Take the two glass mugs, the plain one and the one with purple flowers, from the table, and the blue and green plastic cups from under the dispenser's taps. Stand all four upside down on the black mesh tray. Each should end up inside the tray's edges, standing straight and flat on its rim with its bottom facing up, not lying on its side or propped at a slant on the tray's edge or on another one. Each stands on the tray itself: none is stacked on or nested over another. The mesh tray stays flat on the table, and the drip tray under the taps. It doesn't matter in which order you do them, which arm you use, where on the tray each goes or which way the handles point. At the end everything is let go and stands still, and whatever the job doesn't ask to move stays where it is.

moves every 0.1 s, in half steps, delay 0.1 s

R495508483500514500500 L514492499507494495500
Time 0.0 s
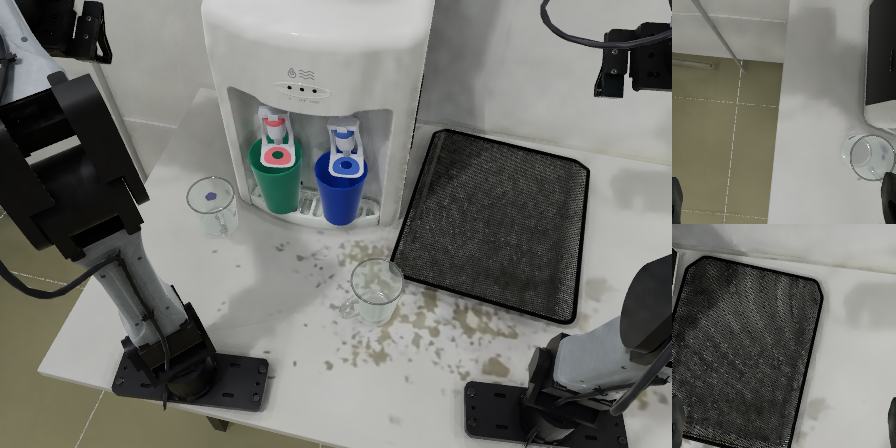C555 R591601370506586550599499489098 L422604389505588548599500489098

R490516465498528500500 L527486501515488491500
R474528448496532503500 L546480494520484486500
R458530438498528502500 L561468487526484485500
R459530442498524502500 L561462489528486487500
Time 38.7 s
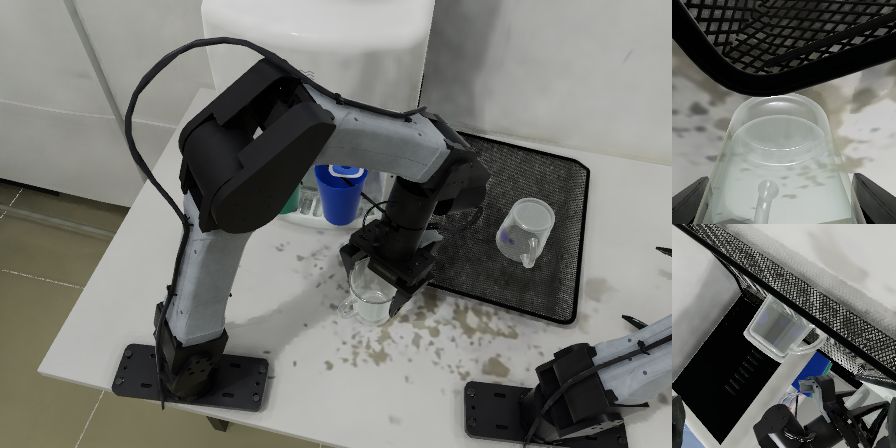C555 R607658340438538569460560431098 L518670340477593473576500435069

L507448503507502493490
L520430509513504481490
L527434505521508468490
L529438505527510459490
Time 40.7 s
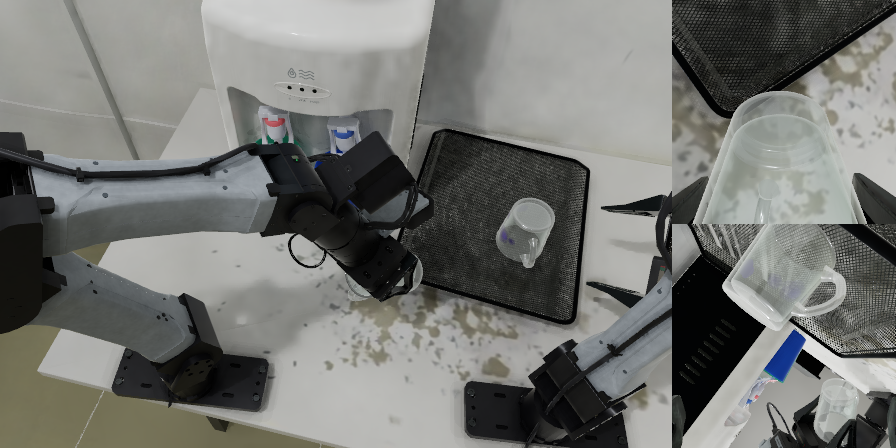C555 R588647350427548548486559420098 L523653342549586515559479422069

R448474536499486496500 L550426542533504447490
R432470543501478496500 L550420540536504443490
R451472533503486495500 L547422536532504450490
R455472534504488497500 L551418534532504450490
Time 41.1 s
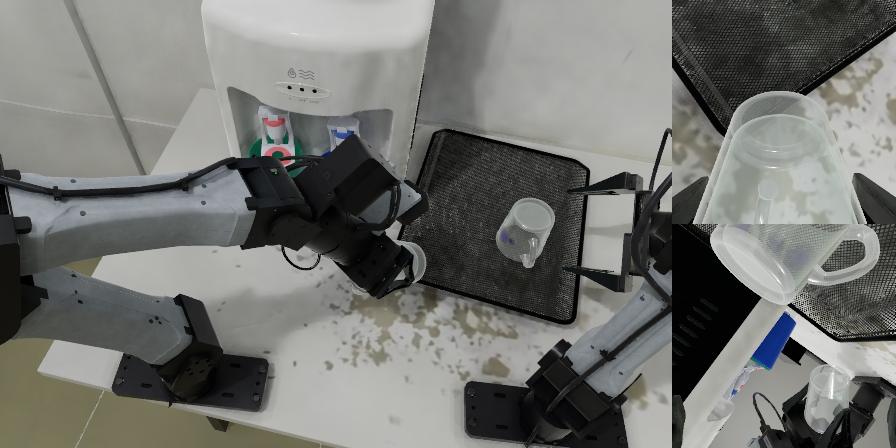C555 R578644354420548536496555417098 L524651344559578521556478420069

R450470537504486497500 L553416533531506448490
R433466545504478497500 L551416534533506445490
R450470537506484497500 L546418530530506450490
R451470533504488499500 L548418530528506452490
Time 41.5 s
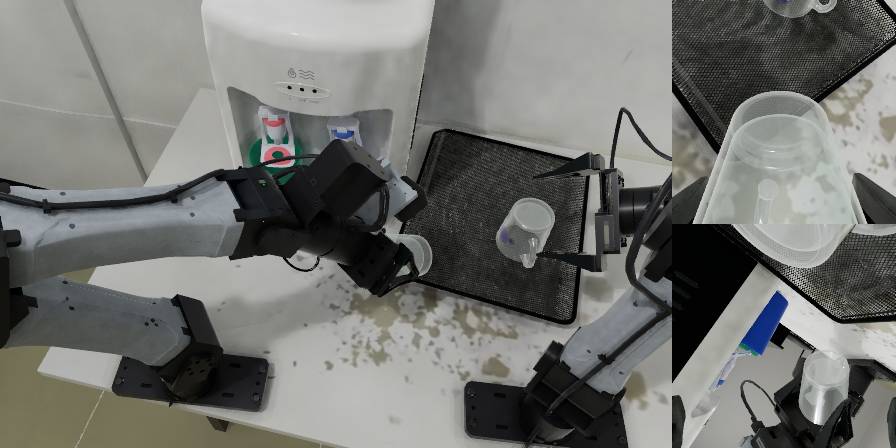C555 R568642357416549524506553416098 L526651345565572523554477419069

R445470532502486502500 L548418530526506455490
R427466535500478502500 L546420528526504455490
R444470530502486502500 L541422525525504459490
R445474522500486502500 L539424524525504461490
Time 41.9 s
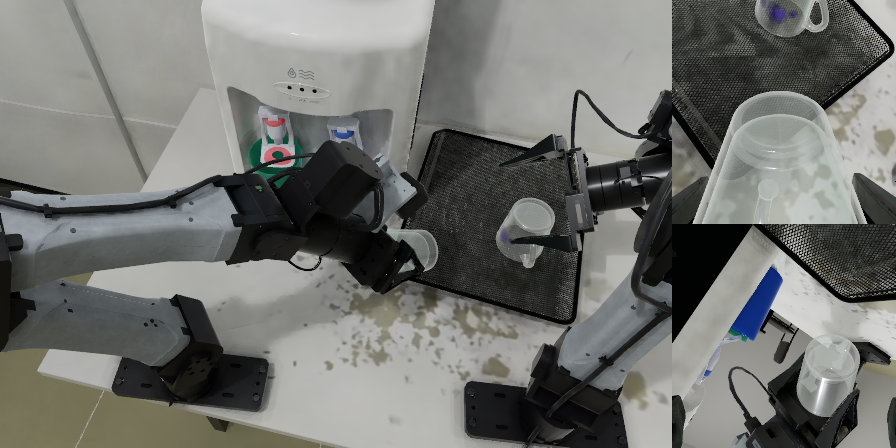C555 R558639360413549512517551415098 L527650346569568524552476418069

R437480513496482501500 L537422524524504463490
R425478511496476499500 L534424522524502465490
R435474489499482494500 L533424523522502466490
R456472467500494490500 L530430521521502468490
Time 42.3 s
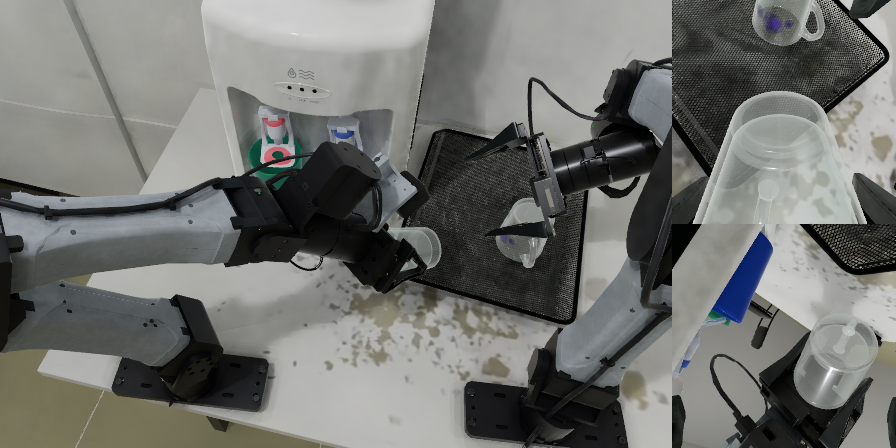C555 R547637359413549498528546416098 L529648347572565525550476417069

R475484460506508487500 L528442519517502472490
R482500456510514486500 L525454516515502479490
R480518477508510488500 L520466511509502484490
R476526500509506492500 L516472509508500486490
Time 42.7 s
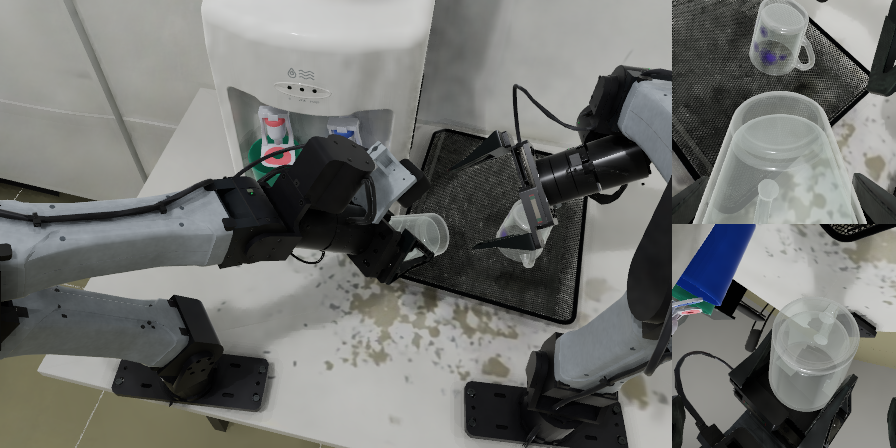C555 R543635351415553502526544414098 L531643348577558528548477415069

R471526517509504494500 L513478506504500489490
R469524520511504496500 L509486504503500493490
R479512520513504496500 L504492501
R482508522514504498500
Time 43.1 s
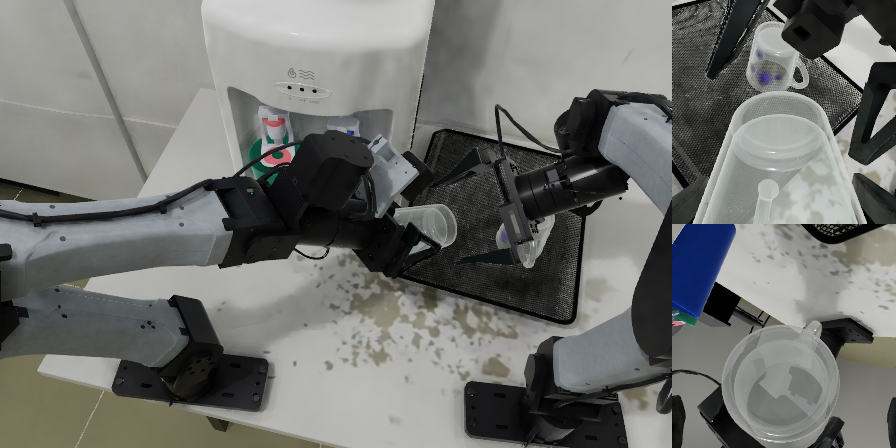C555 R538640350416555500527542413098 L532640349580553529546477415069

R483506521514504498500
R480506516514502499500
R485500517514502499500
R487498517514500499500
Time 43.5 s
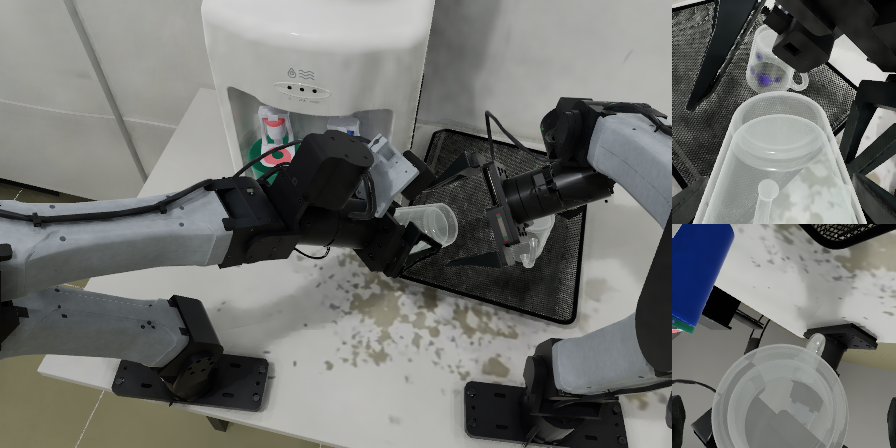C555 R536642351416555501526542413098 L532640349580553529546477415069

R484498513516498499500
R481502509514498499500
R481502507514498499500
R488498510516498499500
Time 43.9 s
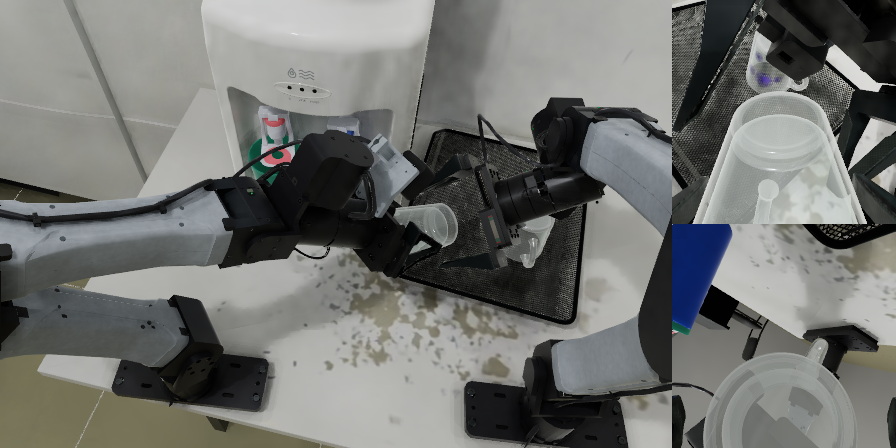C555 R534643350416555500528542414098 L532640349580553529546477415069

R492494514516500499500
R496494513516500499500
R496494511514500499500
R496494511514500499500
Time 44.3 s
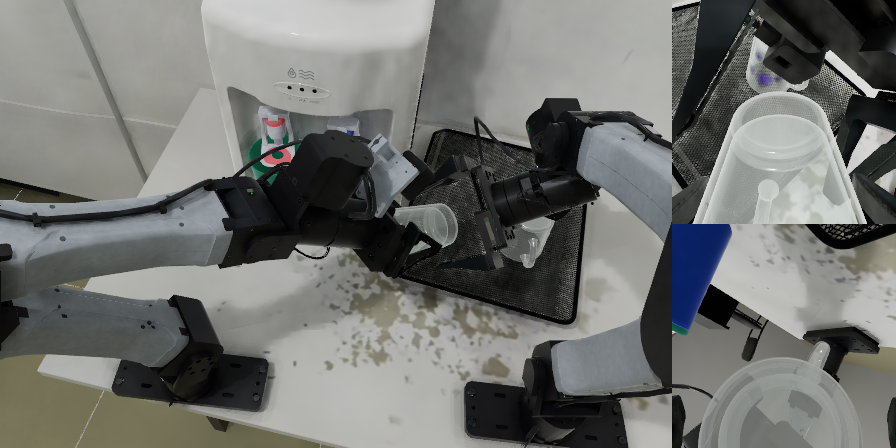C555 R533643351416555501528543414098 L532641349579554529546477415069

R496492511514498499500
R498494511512500500500
R499496508508500501500
R499498504
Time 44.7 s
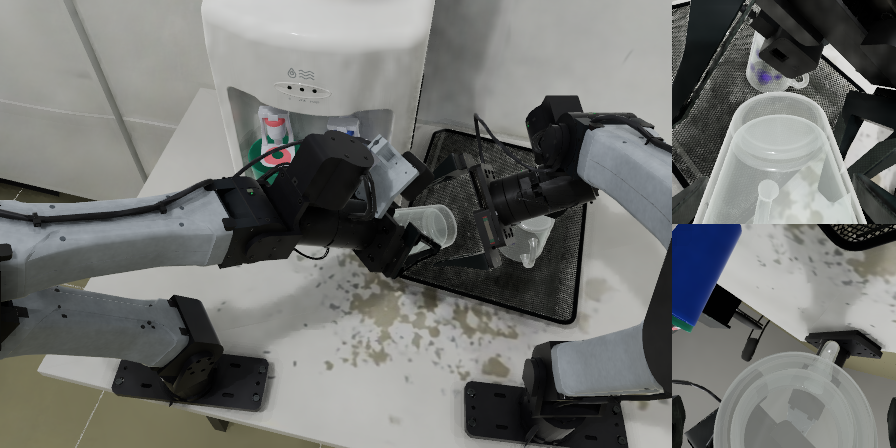C555 R533642352416555504528548417098 L532641349579554528547477415069

hold
hold
hold
hold
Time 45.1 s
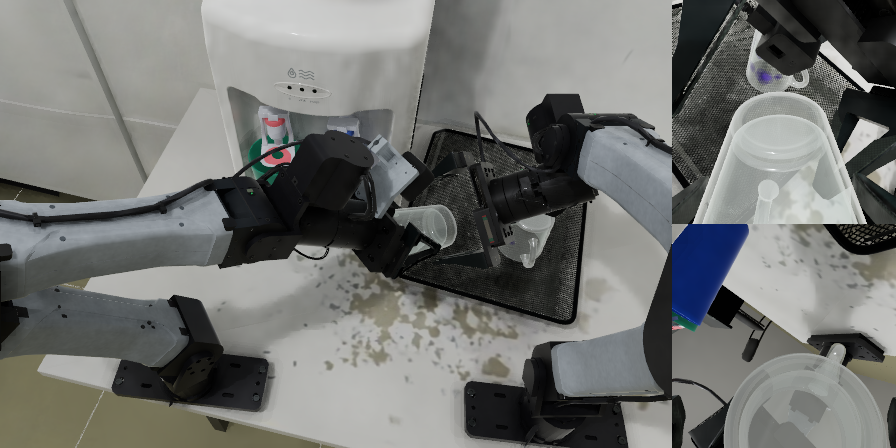C555 R533642352416555504528548417098 L532641349579554528547477415069

hold
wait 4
R500500500498500500493
R500500500500500500493
R500500500500500500486
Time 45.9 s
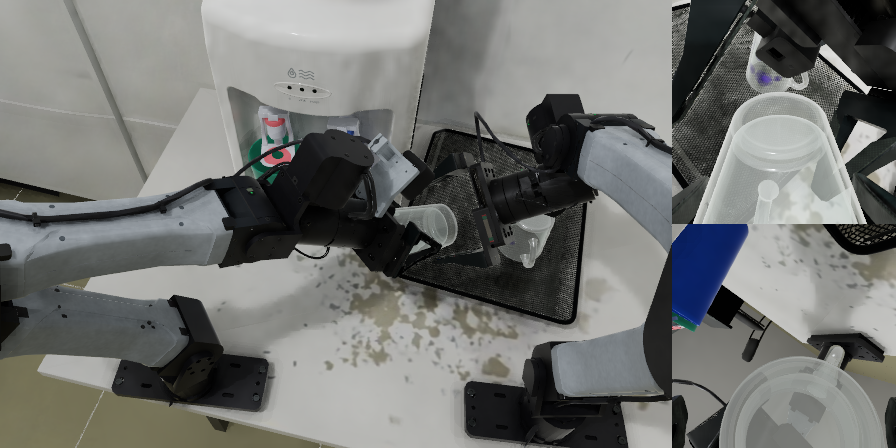C555 R533642352416555504528548417089 L532640349579554529547477415069

R500500500500500500486
R500500500500500500486
R500500500500500500486
R500500500500500500486
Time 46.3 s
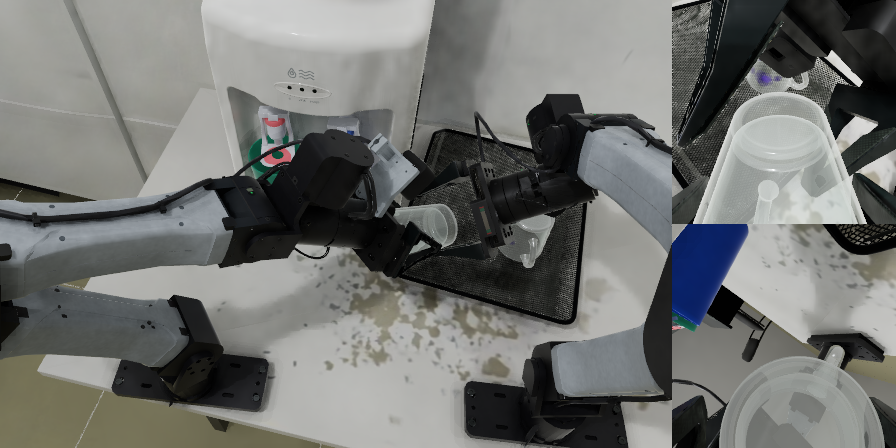C555 R533643352417555504528548417070 L532640349579554529547477415069

R500498500500500500486
R498496502500500502486
R498496502502500502486
R498496502502500502493
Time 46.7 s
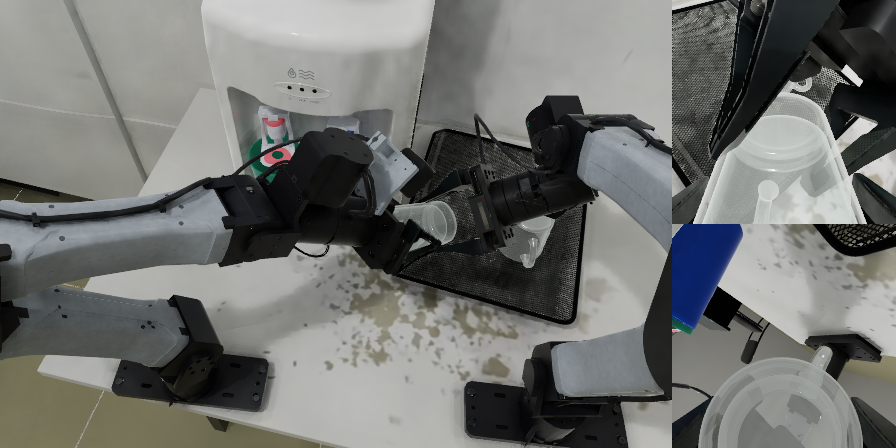C555 R533643351417556504528547416060 L532640350579554530547477415069

R498496502502500502493
R498496502502500502493
R498496502
R498496502
R498496502
R498496502
R498496502
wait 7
L500504500500500500525
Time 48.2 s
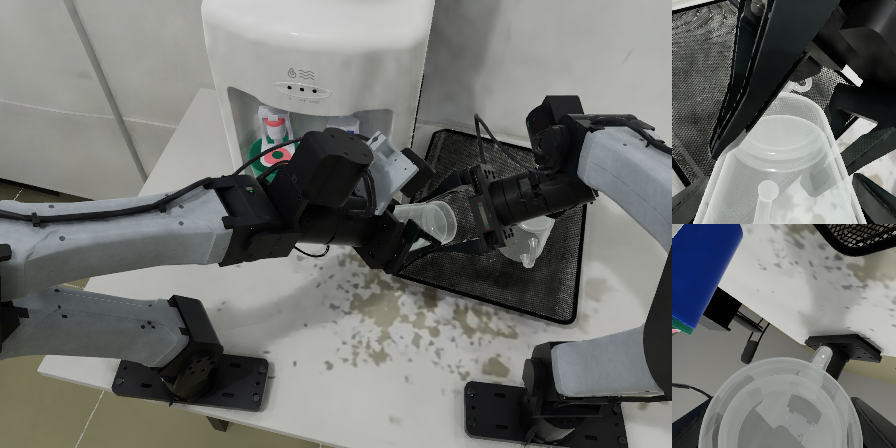C555 R533643352417556504528547416060 L532640350579553529547477415072

L500504498500500500525
L498506500500498502517
L492514503499496506500
L489516504499496506500
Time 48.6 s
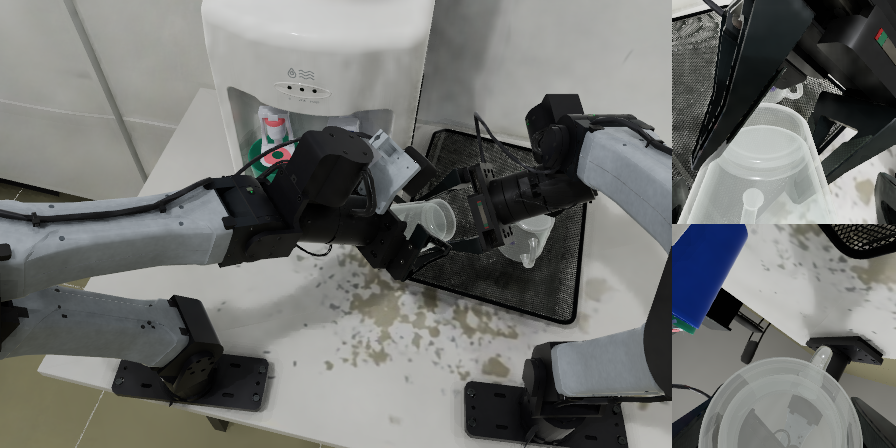C555 R533643352417556504528548417060 L533638349581551528545476414092

L489516506499496506500
L468514493496496511500
L448512483495498515500
R504502497 L430490486498492513500
R504504499499500496490 L420472498501484508500
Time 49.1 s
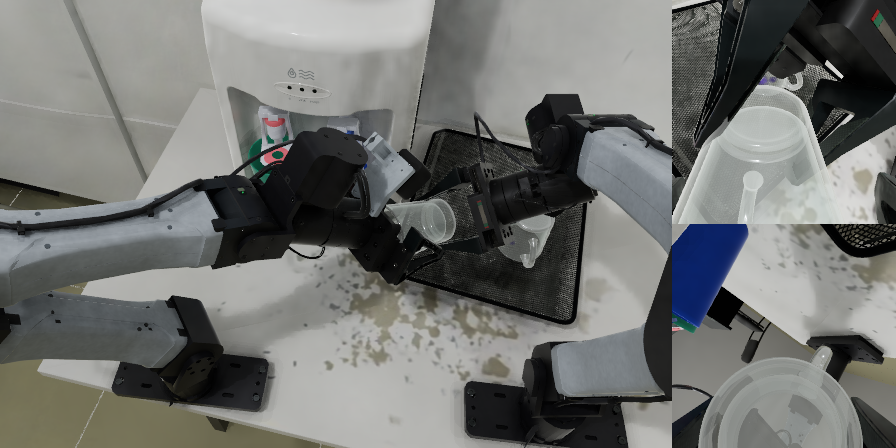C555 R533643352417555504528549417060 L529637347580553528546476414092

R506506499 L420466508503478506500
R511512502504498487490 L422488516509466504500
R519516507508498478490 L422514520513458502500
R529520515516496465490 L434552530513448502500
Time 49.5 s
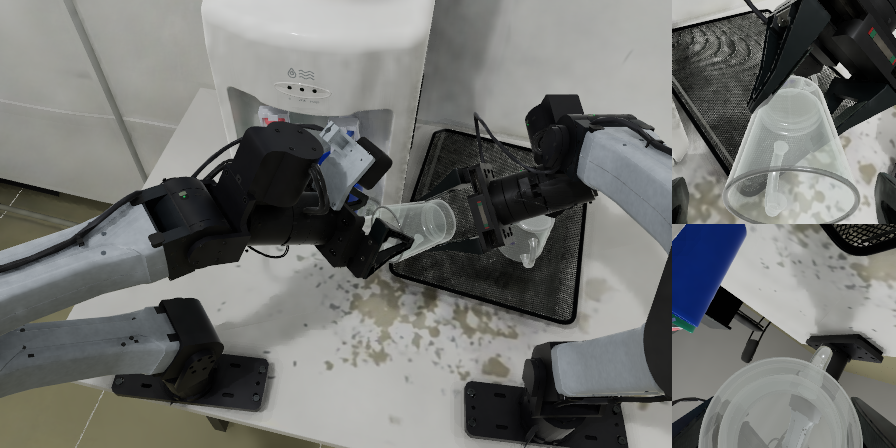C555 R533643352417556504529548417060 L518631348578548541555479420092

R536522522522494455490 L446584538509442506500
R543522527529492448490 L460588550511440506500
R548524530531492444490 L467570557516438501500
R555524535532492441490 L470548560522438496500
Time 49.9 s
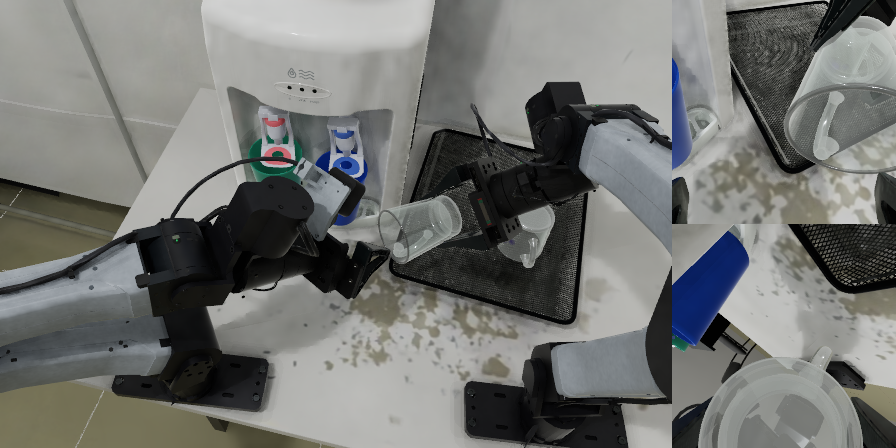C555 R538645355430571509542551425060 L511648351562550561575487435092

R558522542534492439490 L474534560525440493500
R564520550536494439490 L471520562529442491500
R565518555538494438490 L469512563533444490500
R566514563538494438490 L468500561533448490500
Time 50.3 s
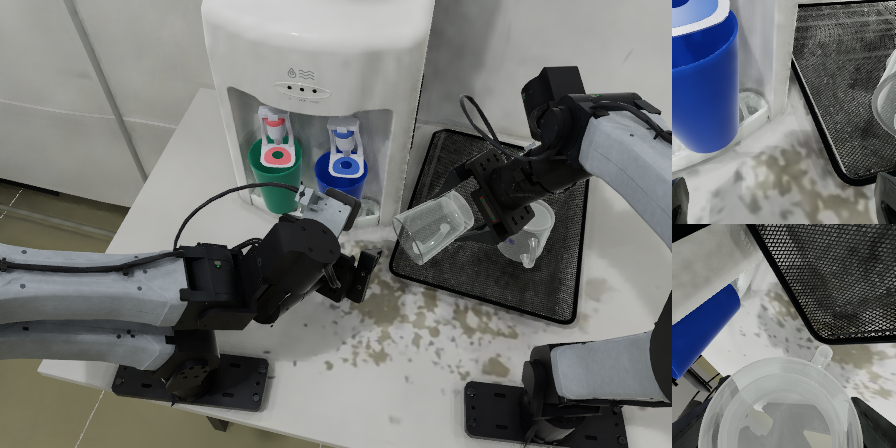C555 R543647358445582515555548432060 L508656357546545577587495451092

R566510573542494438490 L469494556531452490500
R566506584544494437490 L472488550525460491500
R567508590546494437490 L473490541521466492500
R564508598546494437490 L477486529515476491500
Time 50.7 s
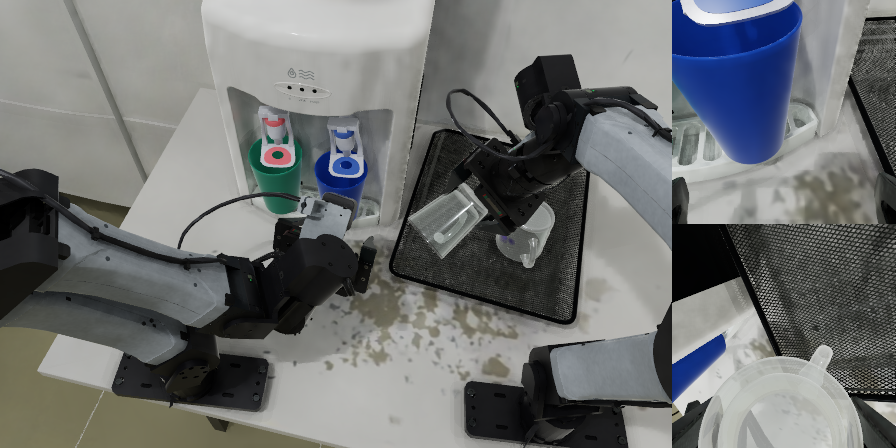C555 R549648365464590526569544442060 L506659363531537587594501466092

R563506604546494437490 L481488520511482494500
R560504609546494437490 L484490511508488497500
R559500613548496437490 L483496509506490499500
R557494616550496438490 L483500507504492501500
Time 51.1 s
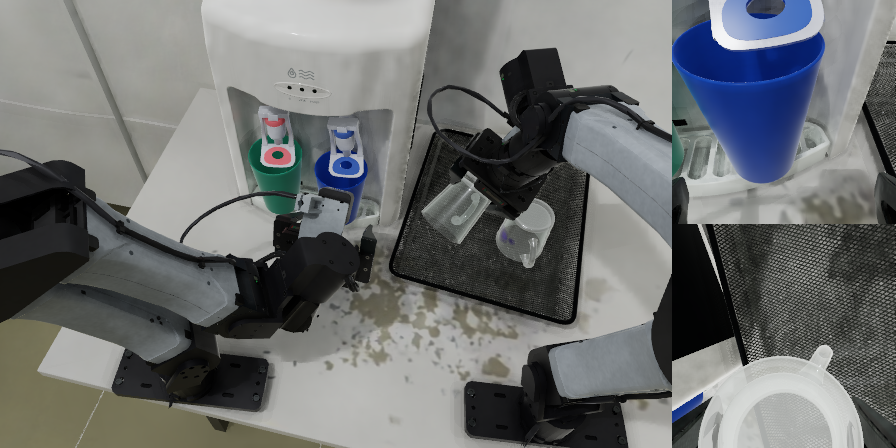C555 R554651375482591537581535453060 L506657365529533590596498470092

R557488616552498438490 L483502505503492504500
R557482614554500438490 L485506505501494506500
R558478609554500438490 L488506502
R558474605554504439490 L492506501
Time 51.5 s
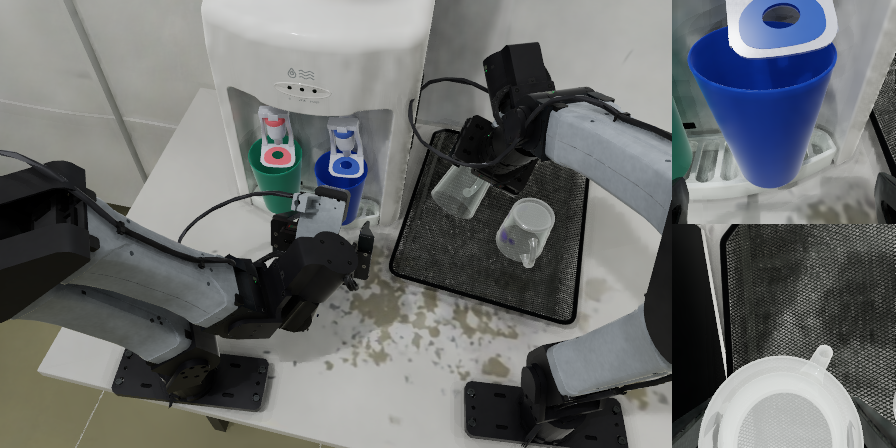C555 R557651387498585553590524465060 L504657366526532591596498473092

R556468600553506442490 L496506499
R549466583546510453490 L498504498
R546466575543512458490 L498504498
R543470568542514462490
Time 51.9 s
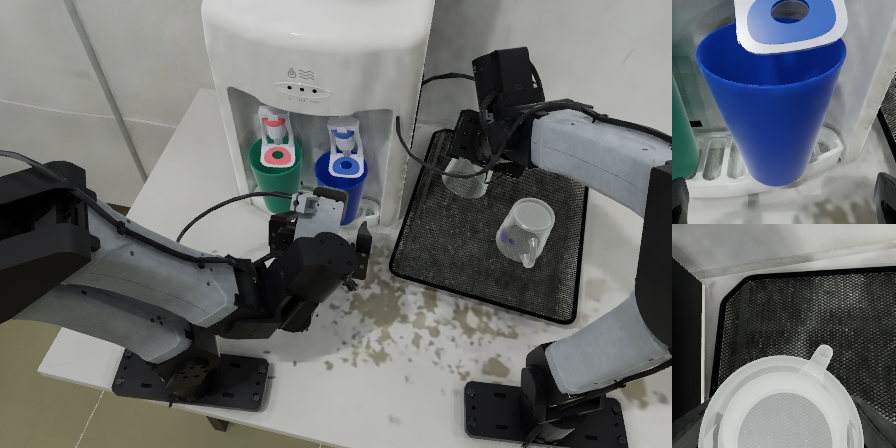C555 R561650397511574567595512471060 L503657366525532591597500474092

R539476560539514467490
R537484546532514472490
R535484538528514477490
R532486533525516479490
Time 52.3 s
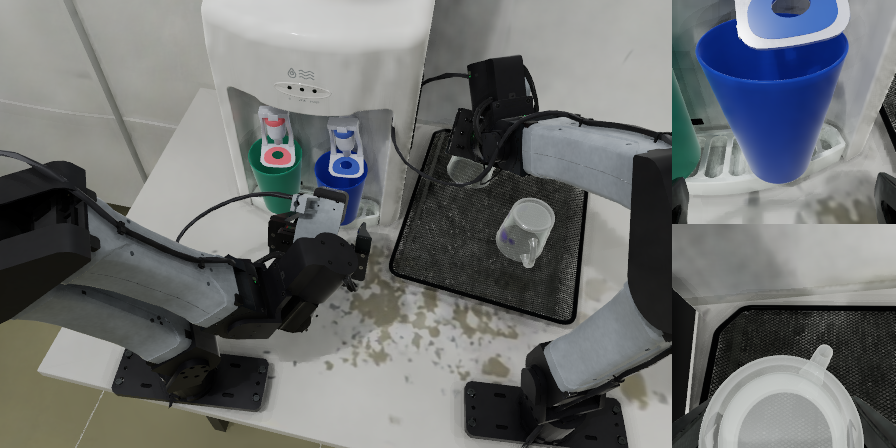C555 R562651401515568571596508473060 L503658366525533591597501474092

R532490529523516482490
R531494525521516482490
R533496523519516482490
R530490521520516484490
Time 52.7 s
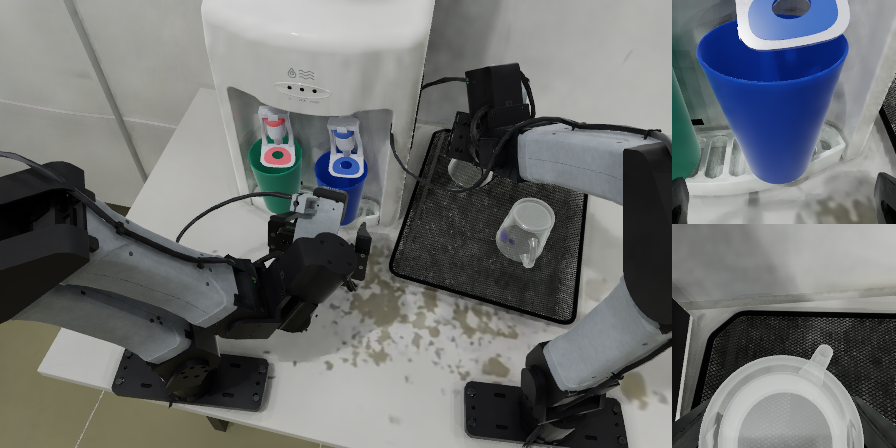C555 R562654401516567573596506473060 L503657366525532591597500474092

R530482521520516484490
R530478521520516486490
R528478521518516487490
R528478519518516487490
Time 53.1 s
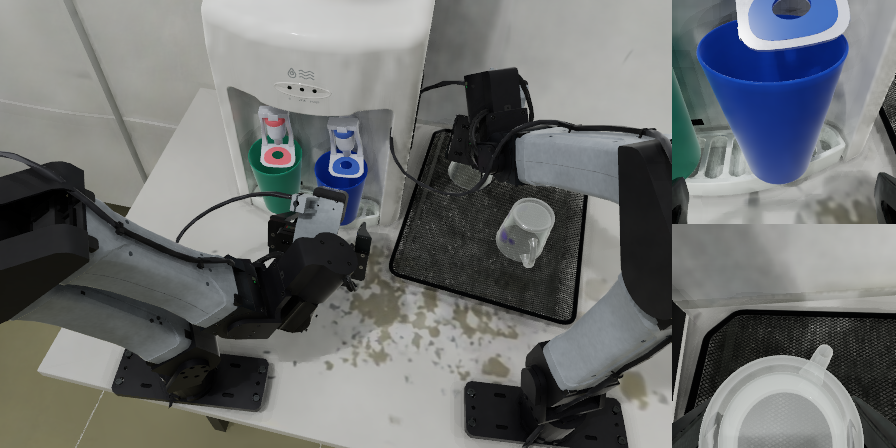C555 R562654402516566573596506473060 L503657366525532591597500474092

R530480519518516485490
R528480517516516487490
R525480514514514489490
R519480513513512492490
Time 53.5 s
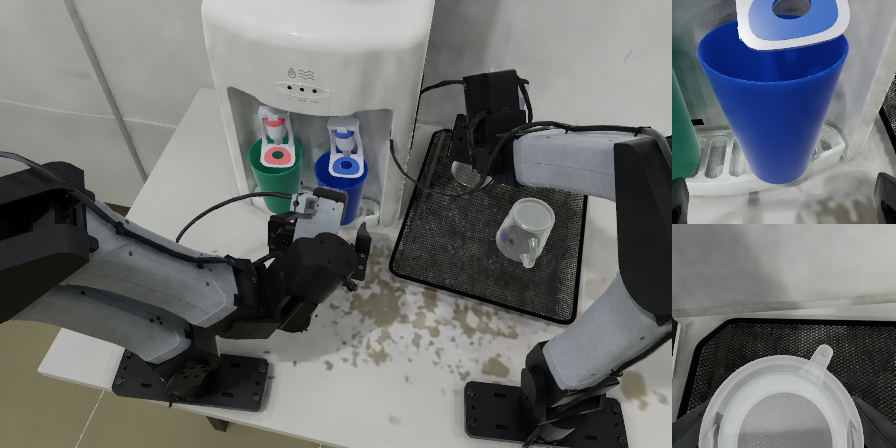C555 R564654403521563575595503470060 L503657366525532591597500474092

R514482508509508494490
R509490504506506497490
R504496501
hold
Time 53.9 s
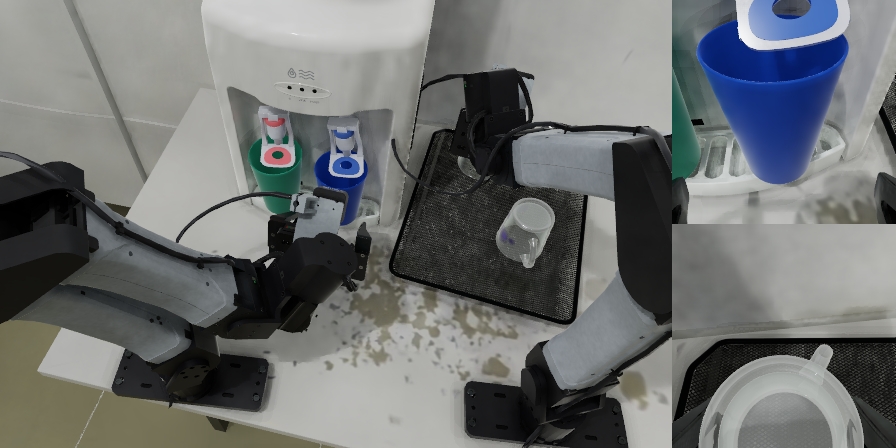C555 R566651404526559577594502467060 L503657366525532591597500474092

hold
hold
R498504498
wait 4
R498516502 L506498511502502498500
R497528505502498502490 L510498523
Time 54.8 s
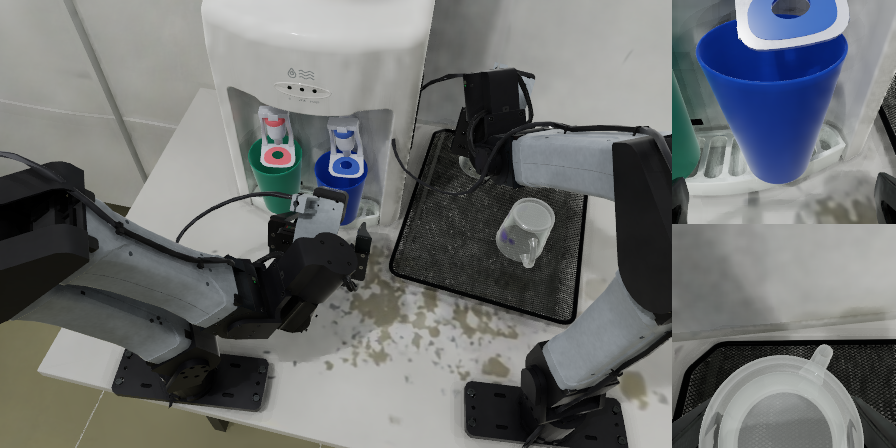C555 R566652404526559577594501466060 L503657366525532591596500474092

R498542502 L510498531
R498548500502498502490 L512498530
R497534507 L517492529
R496520511507498503490 L520492531504502497500
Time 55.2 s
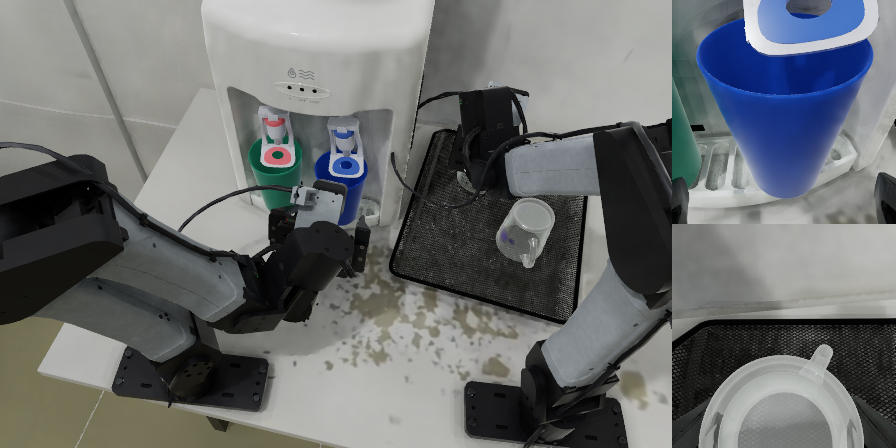C555 R566661403527560575594500466060 L503659371523534591597500475092

R496512511507498503490 L522492535
R497520505 L525486538505502495500
R498520500 L527482540505502493500
R499520496 L527480538507504493500
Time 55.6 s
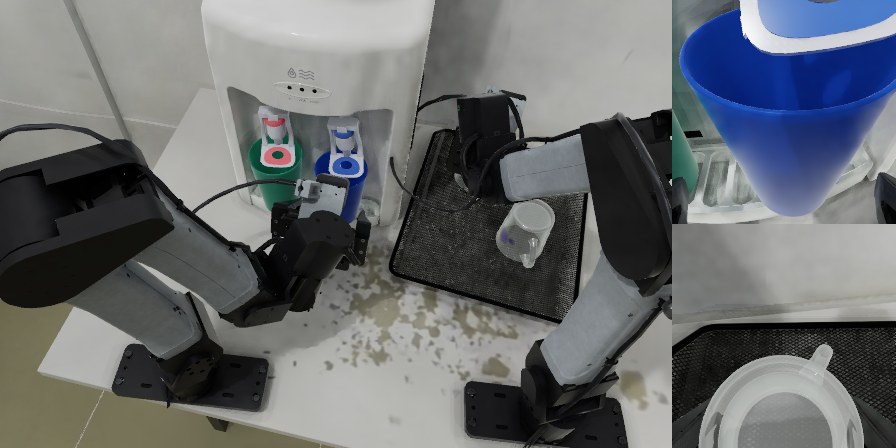C555 R566661405527557578594502466060 L504661376522534591597501476092

R499522492 L526480532505504493500
R499522492494498501490 L521484529505502495500
R499522492492498501490 L519484527505502495500
R500522490492498499490 L517488527
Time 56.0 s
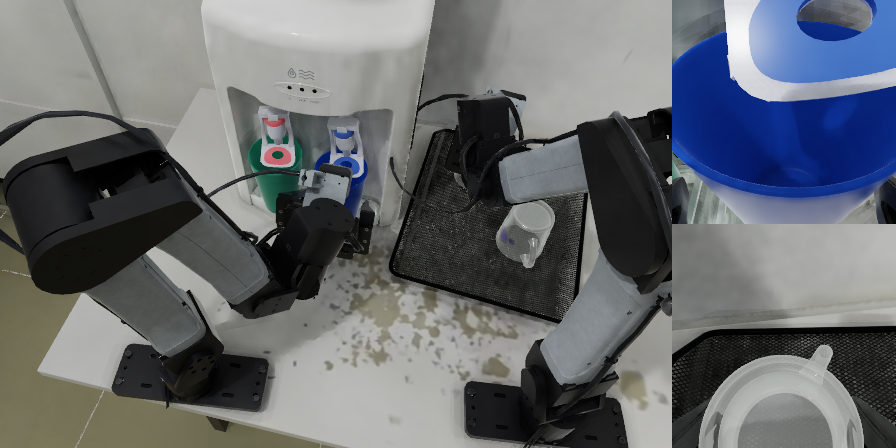C555 R566661406526556579594503467060 L505661379523534591597500476092

R500522490492498499490 L513490526504500497500
R500520490492500499490 L514488524
R502520489492500499490 L515486518
R502520489492500499490 L513488514
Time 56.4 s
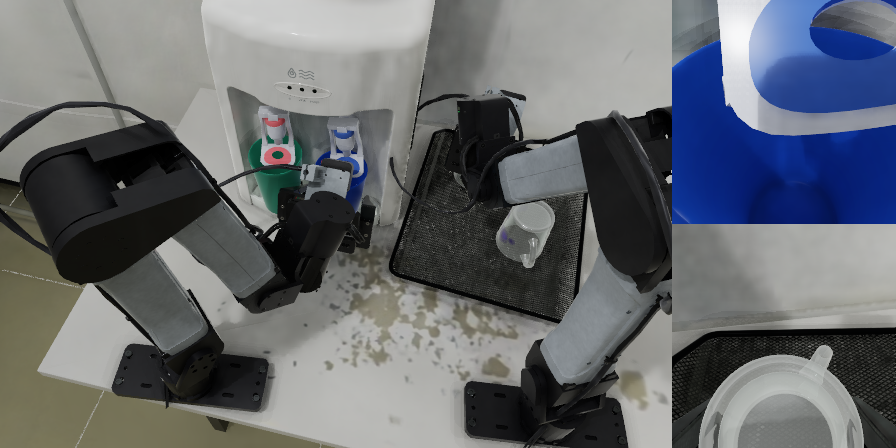C555 R566661406526556579594503467060 L505661381522534591597500476092

R502520489492500499490 L512488510
R502518489492500499490 L510488510
R502518489492500499490 L510490510
R500518488492500499490 L510490510
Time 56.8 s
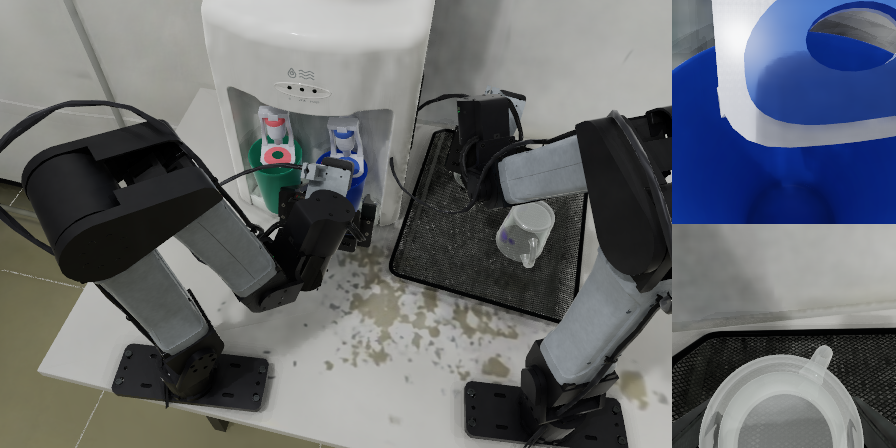C555 R566661406526556579594503467060 L505661381523533591597500476092

R500518490492500499490 L510490508
R502518489492500499490 L505492505
R502516489492500499490 L502496502
R500516490492500499490
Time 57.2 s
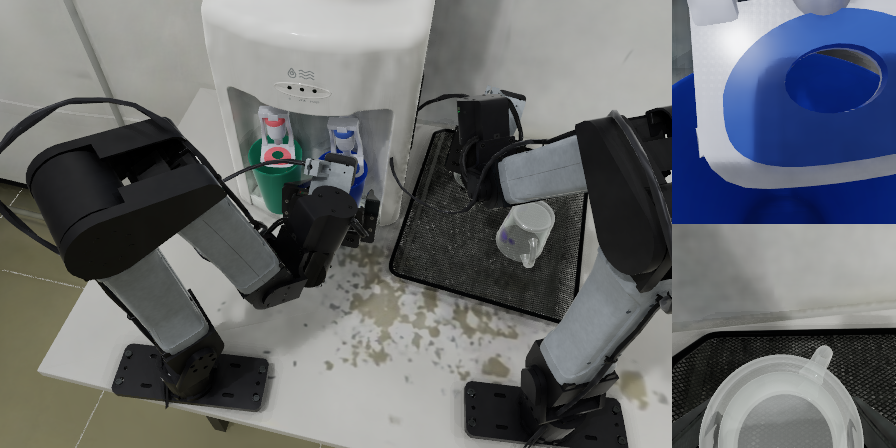C555 R566661406526555579594503467060 L507659382523532592597499476092

R500516490492500499490
R501516492492500499490
R501514492494500499490
R501514492494500499490
R501514492492500499490
R501514492492500499490
R501514492494500499490
R501514492492500499490
R501514492492500499490
R501514492492500499538 L500502500500498500495
R501514492492500499538 L500500500500498500495
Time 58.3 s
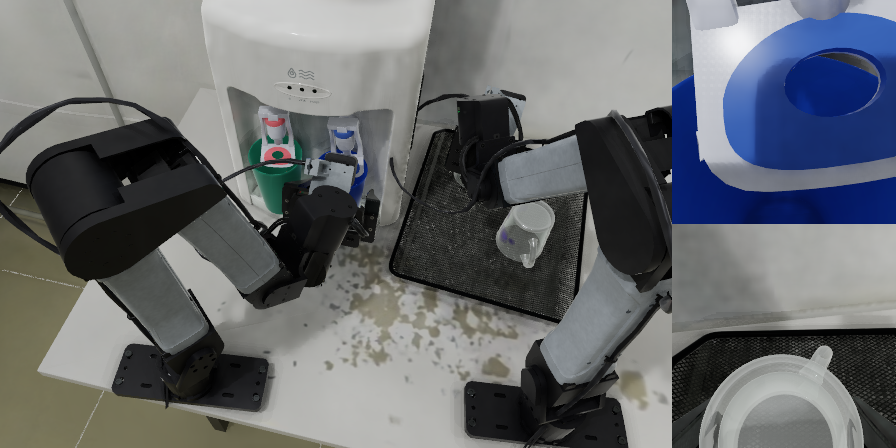C555 R566663405526558577594502467073 L507659382523532592597499476091

R501504496498500500524 L500500500500498500491
R501466516513502502500 L498498500500498500491
R498452525519502503500 L496498501500498500491
R498454525519502503500 L498500500500498500491
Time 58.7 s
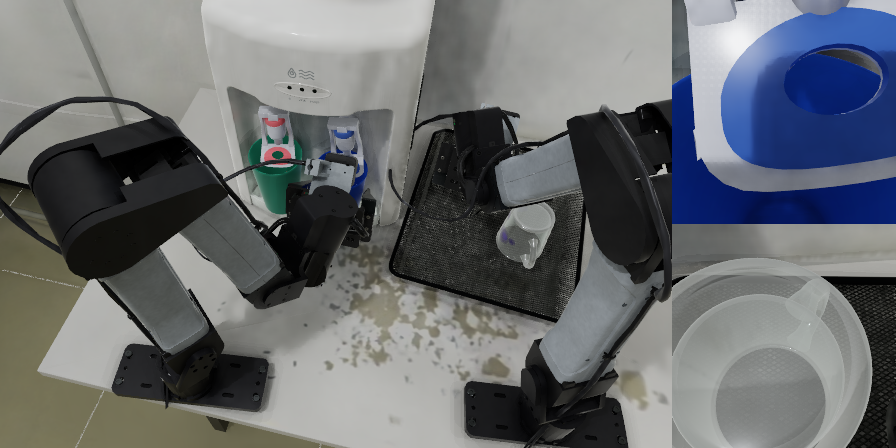C555 R566669401526565572595498468096 L507660383523532592597500476077

R498454523518502501500 L498500500500498500491
R500460520516502501500 L498500500500498500491
R501472516512502500500 L498500500500500500491
R502484510506502499500 L498502500500500500491
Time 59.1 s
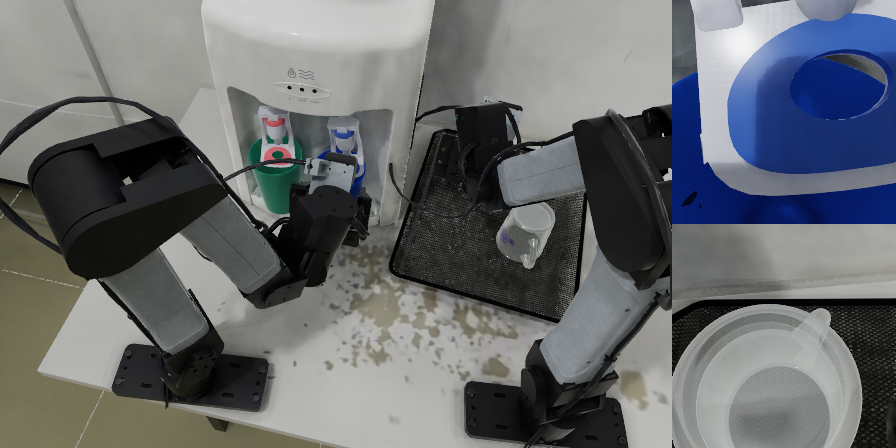C555 R565665404525560576595502467096 L506659383522532592597500477069

R503494506 L500502500500500500495
L502502498500500500495
L496502499500498500495
R502504498 L488504500498494500506
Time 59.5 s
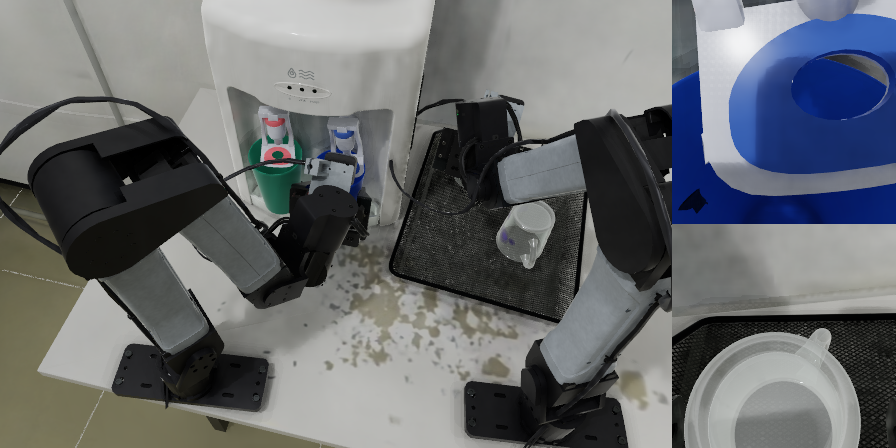C555 R566663405526559577594502467096 L506659383522532592597500477069

R500504498 L489502486498494500500
R500504498 L491500471
R500504498 L492500457
R500504498 L489504451500496500500
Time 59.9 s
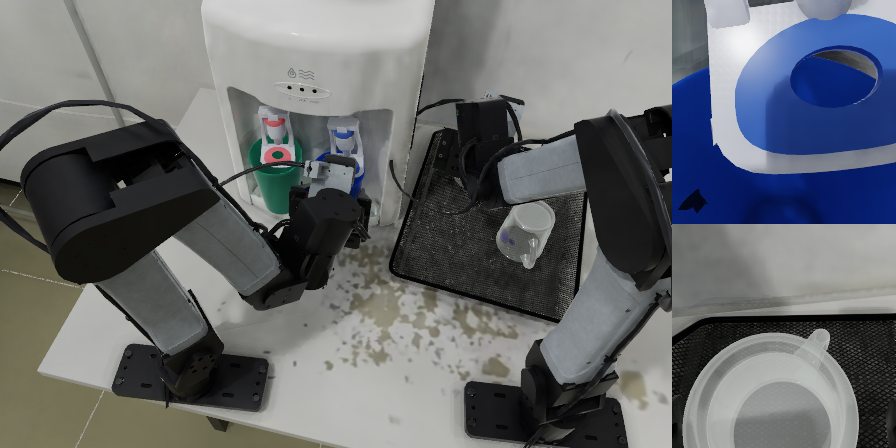C555 R566663405526559577594502467096 L507658380522531592597499478069

R500504498 L483514450498494500500
R500504498 L481520451498492502500
R503508493 L477520453498492502500
R504510491496502499500 L475518454498490502500
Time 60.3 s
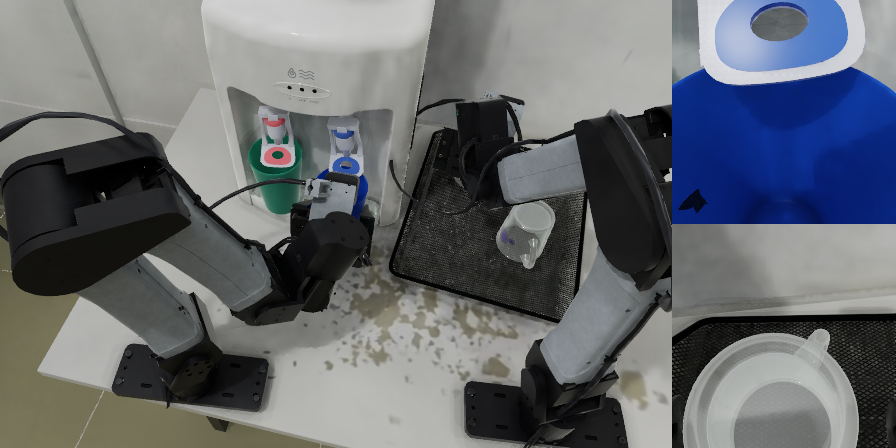C555 R566663405526559577594502467096 L507659372522532592597498477069

R502498477494502499500 L477516453498492500500
R499484462491504497500 L481512453499492496500
R485460450492500503500 L491500461500492488500
R471446442494496509500 L501490469500492480500
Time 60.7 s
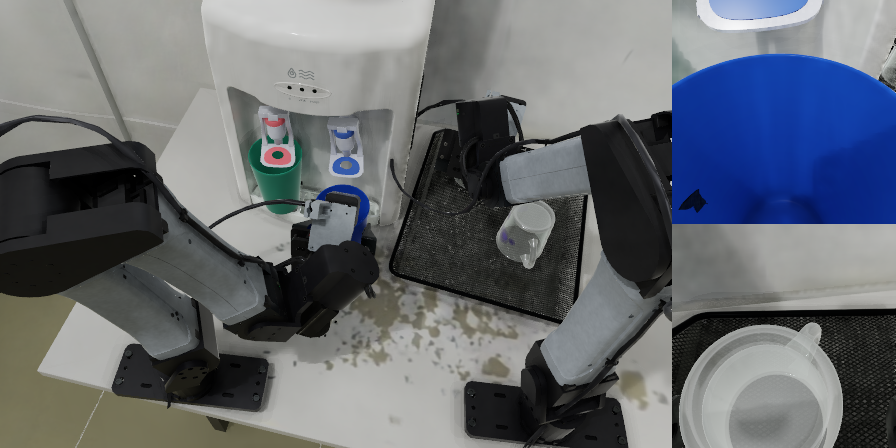C555 R565658401526559576594502466096 L508660363524532592597493477069

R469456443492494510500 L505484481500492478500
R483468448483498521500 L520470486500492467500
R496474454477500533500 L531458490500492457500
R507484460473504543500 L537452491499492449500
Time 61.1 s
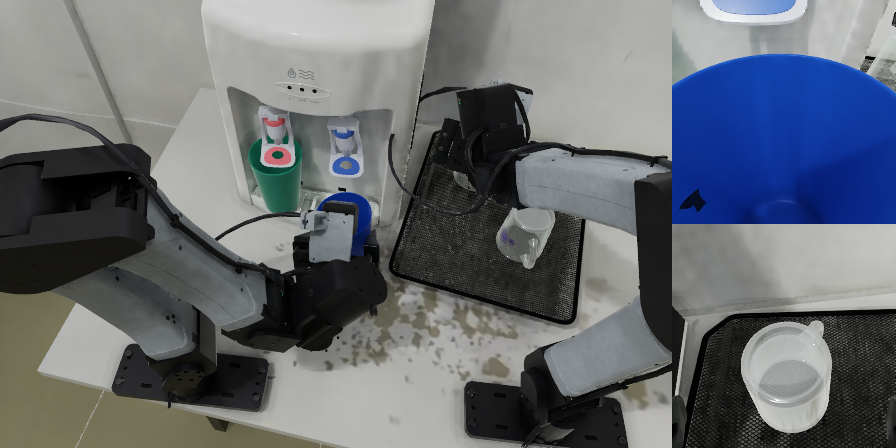C555 R562649395520562576594508468096 L511657361526529592596481479069

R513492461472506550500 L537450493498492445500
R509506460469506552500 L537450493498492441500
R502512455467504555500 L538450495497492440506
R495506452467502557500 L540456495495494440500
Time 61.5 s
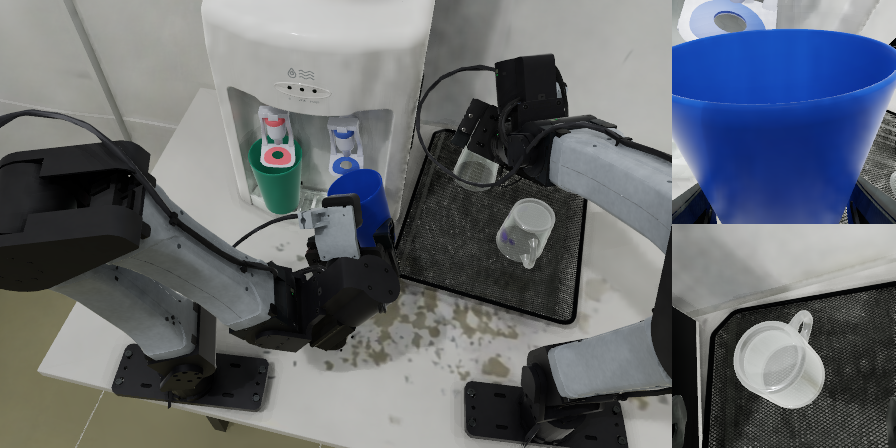C555 R567645392510573568588525459096 L517650360530523593588456482064

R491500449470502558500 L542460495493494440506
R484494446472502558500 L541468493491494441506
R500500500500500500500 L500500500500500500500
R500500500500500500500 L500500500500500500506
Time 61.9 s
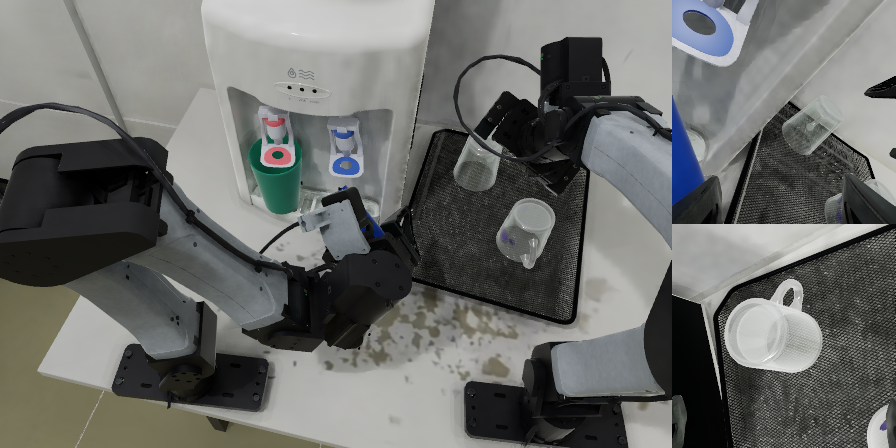C555 R570643388498579561578539452096 L523646359533518593575435486059

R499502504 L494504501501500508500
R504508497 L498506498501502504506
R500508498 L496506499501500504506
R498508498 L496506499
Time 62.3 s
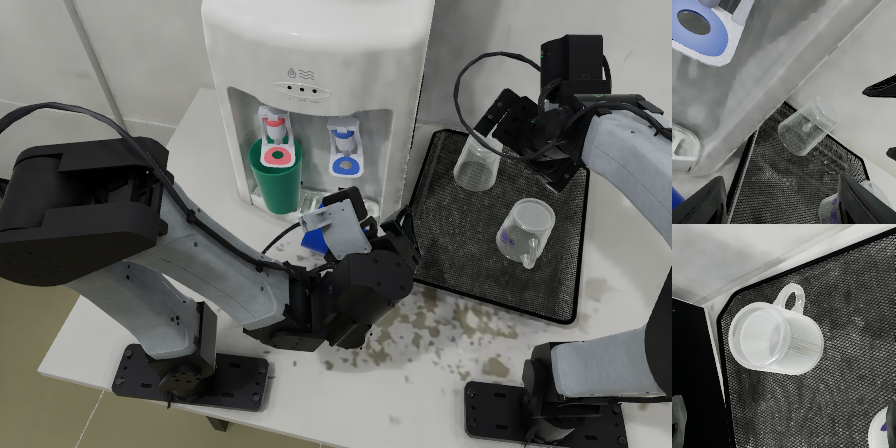C555 R569643388500578562580538453096 L523646359533518593575436486054

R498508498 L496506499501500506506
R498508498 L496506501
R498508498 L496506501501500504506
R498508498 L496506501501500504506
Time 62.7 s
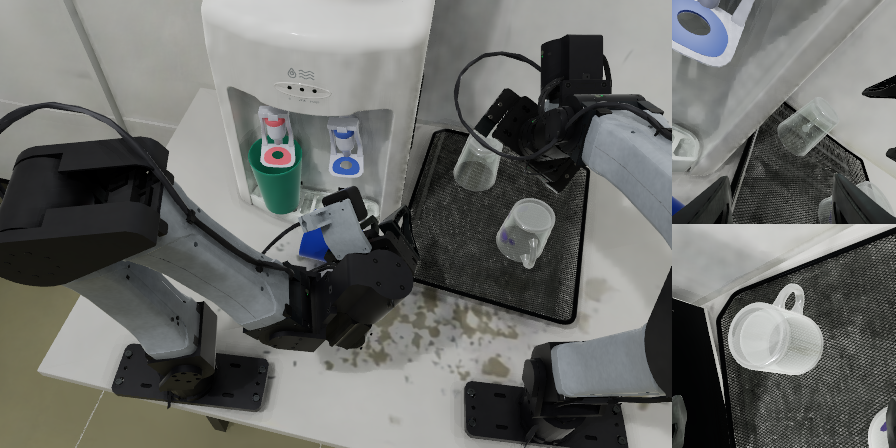C555 R570643388500578562580538453096 L523646359533518593575436486049

R498508498 L496506499
R498508498 L496506499501500504506
R498508498 L498504500
R500508498 L498502500500500502506
